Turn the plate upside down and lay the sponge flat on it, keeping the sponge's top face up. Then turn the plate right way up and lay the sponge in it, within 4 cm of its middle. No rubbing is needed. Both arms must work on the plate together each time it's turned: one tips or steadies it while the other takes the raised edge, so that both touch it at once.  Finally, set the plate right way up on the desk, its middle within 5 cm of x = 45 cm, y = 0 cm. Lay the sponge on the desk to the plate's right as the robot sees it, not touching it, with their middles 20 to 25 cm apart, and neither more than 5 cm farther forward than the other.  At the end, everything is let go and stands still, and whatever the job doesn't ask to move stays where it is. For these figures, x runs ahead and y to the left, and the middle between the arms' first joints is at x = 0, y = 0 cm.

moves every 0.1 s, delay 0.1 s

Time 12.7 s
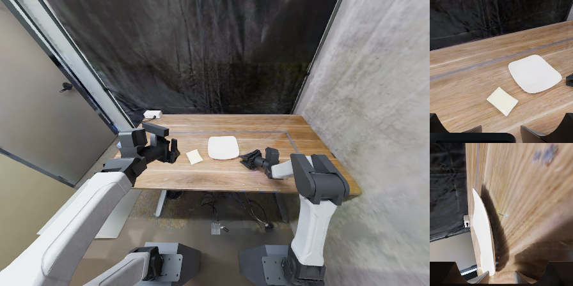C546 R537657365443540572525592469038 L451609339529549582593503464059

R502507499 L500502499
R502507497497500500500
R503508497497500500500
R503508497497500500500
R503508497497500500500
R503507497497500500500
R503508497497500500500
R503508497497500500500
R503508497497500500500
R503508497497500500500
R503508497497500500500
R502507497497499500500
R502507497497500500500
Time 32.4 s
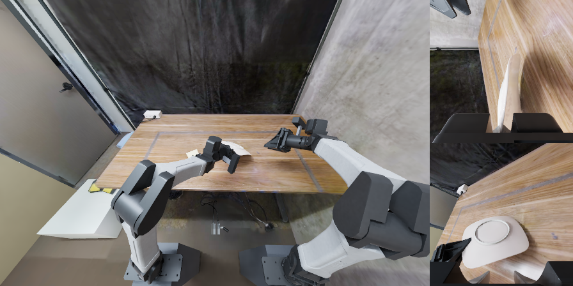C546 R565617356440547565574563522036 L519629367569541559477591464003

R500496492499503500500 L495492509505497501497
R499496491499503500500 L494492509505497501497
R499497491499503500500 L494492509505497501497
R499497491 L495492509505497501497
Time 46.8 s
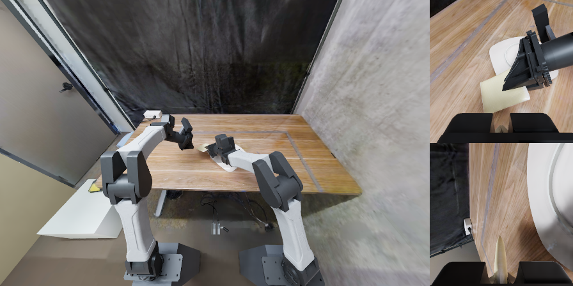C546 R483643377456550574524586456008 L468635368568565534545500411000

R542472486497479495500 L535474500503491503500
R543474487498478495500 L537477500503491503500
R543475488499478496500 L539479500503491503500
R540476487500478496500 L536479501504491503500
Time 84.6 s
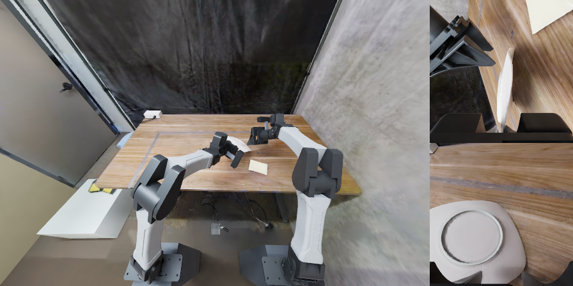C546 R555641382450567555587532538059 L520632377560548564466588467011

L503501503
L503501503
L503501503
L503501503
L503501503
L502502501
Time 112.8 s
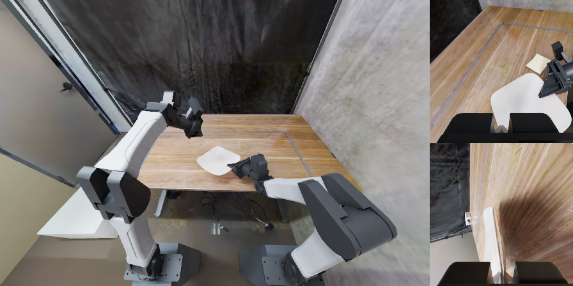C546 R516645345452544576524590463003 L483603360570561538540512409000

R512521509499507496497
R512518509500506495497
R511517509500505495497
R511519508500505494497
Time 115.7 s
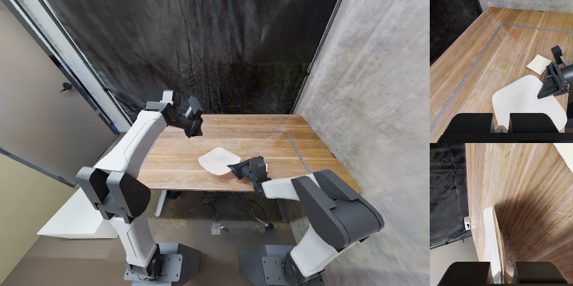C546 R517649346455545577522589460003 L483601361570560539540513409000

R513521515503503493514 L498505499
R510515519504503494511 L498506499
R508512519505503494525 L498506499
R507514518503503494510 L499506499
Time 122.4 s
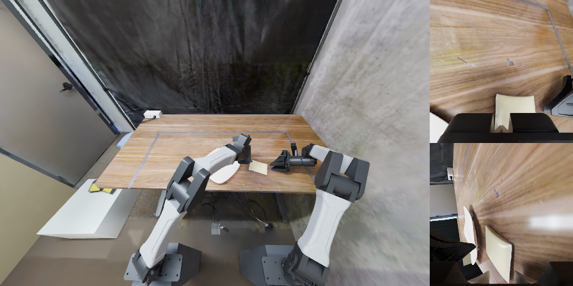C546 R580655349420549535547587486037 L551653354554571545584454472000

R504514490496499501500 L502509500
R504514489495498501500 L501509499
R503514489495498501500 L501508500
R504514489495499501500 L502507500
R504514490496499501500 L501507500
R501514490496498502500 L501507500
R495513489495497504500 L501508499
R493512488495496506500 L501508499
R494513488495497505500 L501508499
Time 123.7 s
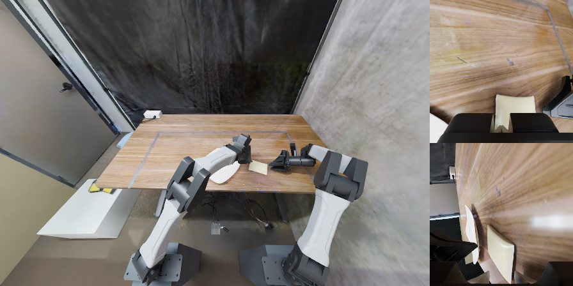C546 R579655349419547534546588486037 L551653354554571546584454472000

R499513490496498503500 L501508499
R500512491496498502500 L501508499
R500512491496498502500 L500507499
R500513491496498502500 L500505499
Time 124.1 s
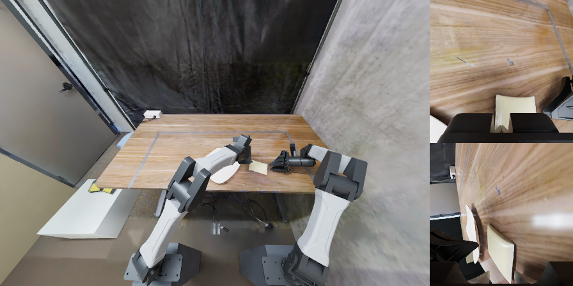C546 R579655349418547534545588486037 L551654354554571546584454472000

R500512491496498502500 L499502500
R500512491496498502500
R500512491496498502500
R500512491496498502500
R500513491496498502500
R501511491496498502500
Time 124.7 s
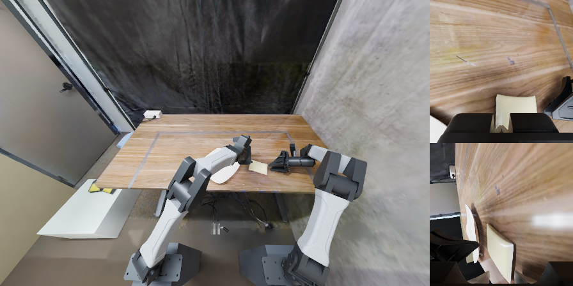C546 R579656348418547533545588486037 L551654354553571545585454473000

R501507493497499501500
R502504495
R502504496
R502504496
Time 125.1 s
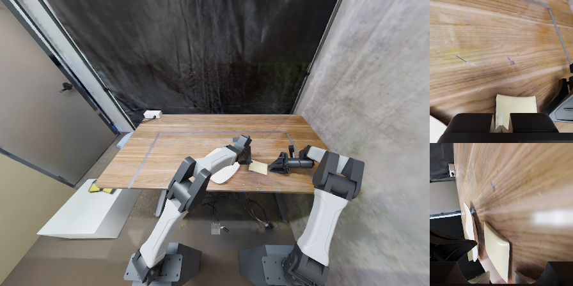C546 R578657347417546532543589484036 L551654354553571545585454473000

R502504496
R502504496
R502504496
R502504496
R502504496
R502503497
R501503498
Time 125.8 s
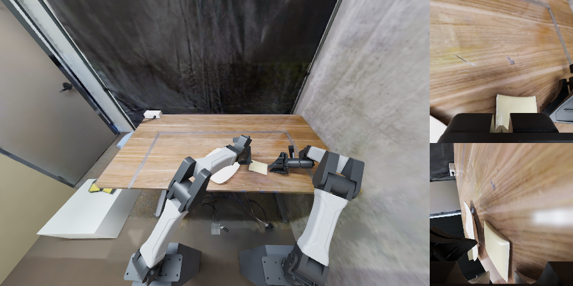C546 R578657347417546531543589485036 L551654354553571545585454473000

R501503499
R501503499
R501503499
R501504499 L504508503501501501500
R500504500 L509514506503502501500
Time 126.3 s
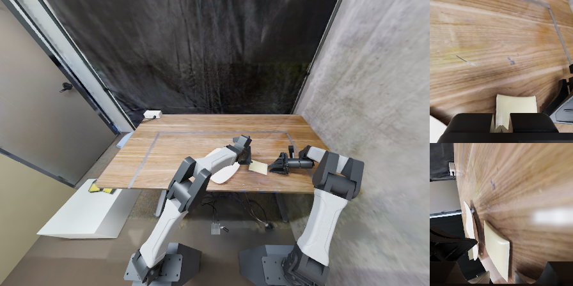C546 R578657347417546531543589484036 L551655354553571545585454473000

R499504500 L511517509504503501500
R499503501 L513512510505503500500
R498503502 L510507505504503499500
R500500500500500500500 L500500500500500500500
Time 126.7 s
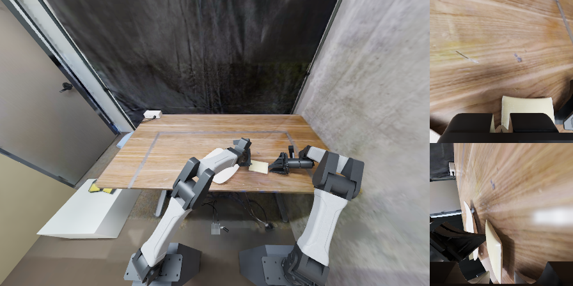C546 R578657347417546531543589484036 L552661355552573545585455473000

L500500500
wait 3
R496498501
R493495502499501499500
R491493504
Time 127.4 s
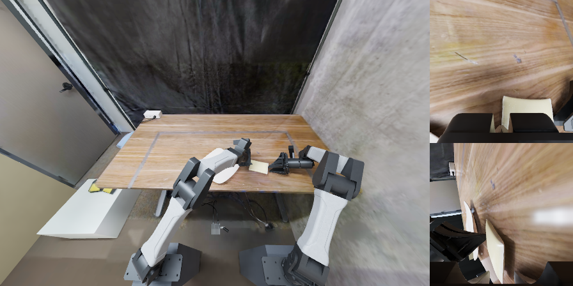C546 R578657347417546531543589484036 L552661355553572545585455473000

R489491505
R486490506
R483490507
R481489509503500498500
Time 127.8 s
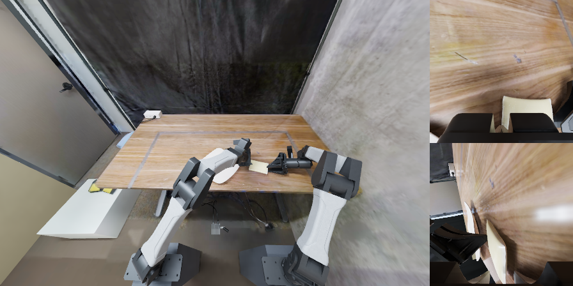C546 R576657347416545530541589481036 L552661355553572545585455473000

R480488511504500498500
R480487512505500498500
R480486513505500498500
R481486513505501498495
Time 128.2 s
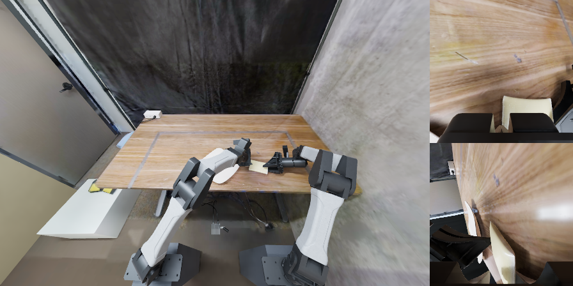C546 R570657348415545529541589480036 L552661355553572545585455473000

R481486513505501498500
R484486512505501498491
R487484512505502498500
R494487510505502497487
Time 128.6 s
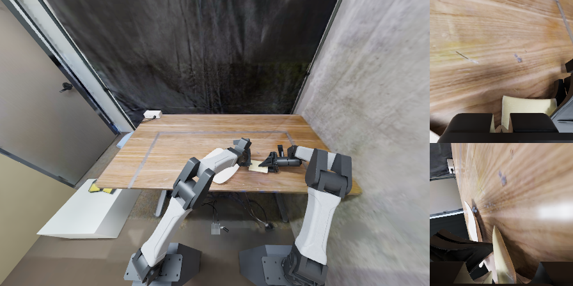C546 R564658350415545528541589481025 L552661355552573545585455473000

R498490507504501497494
R503489506505501497489 L497494497
R505489505506501496500 L494489494
R505489505506501496500 L494489494
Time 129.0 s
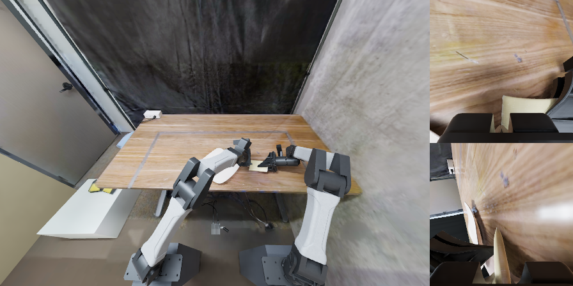C546 R563659350415545528541589481011 L552661355552573545585455473000

R504488505506501496500 L493485492
R503487505506501496500 L492481490
R503487505506501496500 L491478488
R503487504506501496500 L491475489
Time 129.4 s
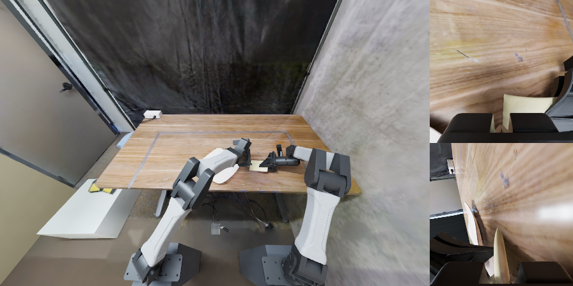C546 R563659350415545528541589481009 L551661354552573544585455474000

R503486504506501496500 L492473491
R503485504506500496500 L493470493
R503485504506500496500 L495467494503501498500
R503485504506501496500 L496466494504501497500
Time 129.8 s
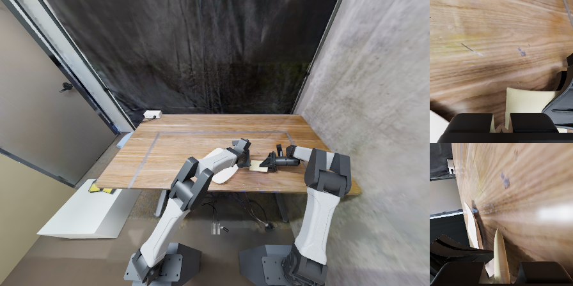C546 R563659350415545529541589481009 L549661352550575542586456475000

R503485504506501496500 L497467496504501497500
R504485504506501496500 L498470497504501497500
R504485504506501496500 L499472499504501497500
R503486504505501496500 L499473498504501497500
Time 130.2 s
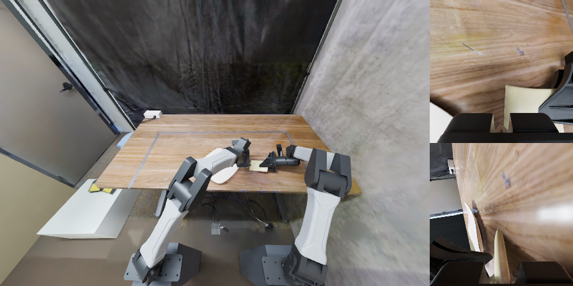C546 R563658350415545529541589482009 L549659351550575542586456475000

R503486504505500496500 L499473499504501497500
R503486504505500496500 L499473498504501497500
R503486504505501496500 L499473499504501497500
R504486504505501496500 L499473498504501497500
R504486504505501496500 L499473498504501497500
R504486504505501496500 L500473498504501497500
R503486504505500496500 L499473499504501497500
R503486504505500496500 L499473499504501497500
R503487503505500496500 L499473499504501497500
R503489503504501497500 L500473498504501497500
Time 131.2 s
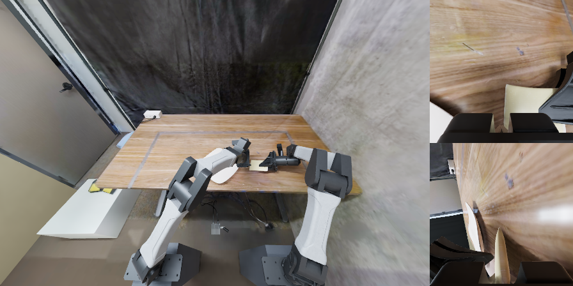C546 R563658351416545529542589482009 L549659351550575542586457475000

R503489503504501497500 L500473498504501497500
R502490503504500497500 L500474499504501497500
R502491502504500497500 L500477500503500497500
R502491502504500497500 L500480499503500498500
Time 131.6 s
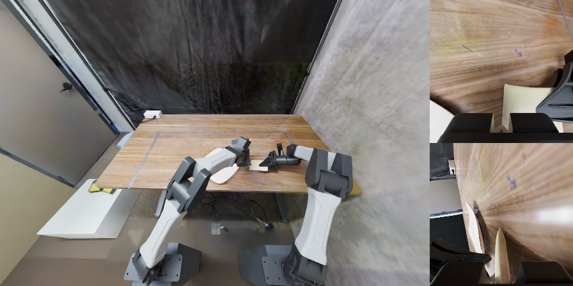C546 R563657351416545529542589483009 L549657351551575543586456474000

R502491502504501497500 L500481499503501498500
R502491502504501497500 L499481499503501498500
R502491502504500497500 L499481500503500498500
R502491503504500497500 L499481500503500498500
R502491503503500497500 L499481499503500498500
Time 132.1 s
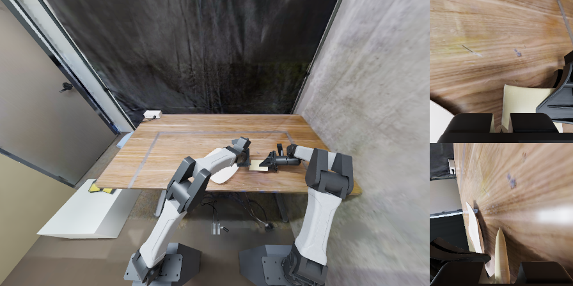C546 R563657351416546530542589483009 L549657351551575543586456474000

R503491503503501497500 L499481500503501498500
R503491504503501497500 L499481500503501498500
R503484503503501497500 L495467498505504499500
R502478503504500497500 L492452495506507499500
R502472503504500497500 L489439494508511500500
R502473503503500498500 L492442496508510499500
R500467504502501497500 L482447497509514499500
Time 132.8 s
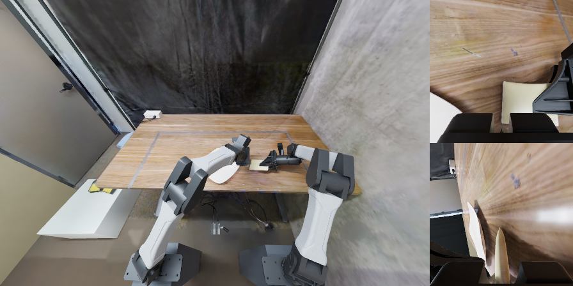C546 R563655350416546530543589484009 L546651349550575542586459470000

R497462504502501496500 L472453498509517500500
R496461503502501496500 L468459498508518501500
R483458504501501496500 L462465496508520502500
R471459504500500496500 L461472493508522503500
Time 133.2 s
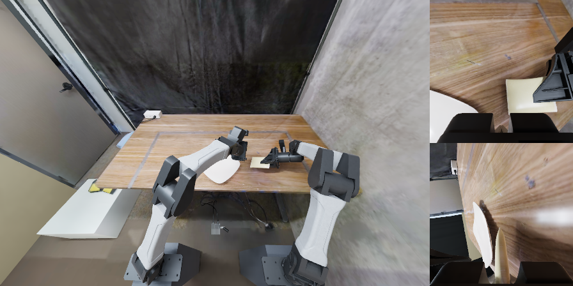C546 R563649351417547531544588484009 L539640351554573541583463457000

R466463503499501496500 L464479489507522503500
R461469502499501496500 L465482489508522503500
R461475502498503495500 L466482491508522502500
R461479504498504495500 L465482491509523502500
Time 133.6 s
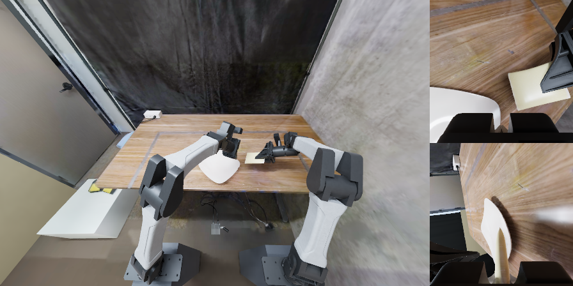C546 R552639351418550528548587485009 L527637350556574536576470443000

R473485505499504496500 L476482493508518500500
R471486506500504496500 L474483493508518500500
R469487507500504496500 L473484492508519500500
R462487506499504496500 L468485492508521500500
